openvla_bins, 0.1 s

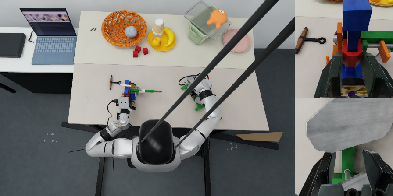R 278 -19 1070, -1 31 95, 87 -46 16, 37. L -109 -11 1015, 6 -78 62, 100 3 -6, 22. Camera 1046, 1 -31 -95

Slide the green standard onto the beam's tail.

128 129 130 128 128 128 110 128 128 128 128 128 128 0
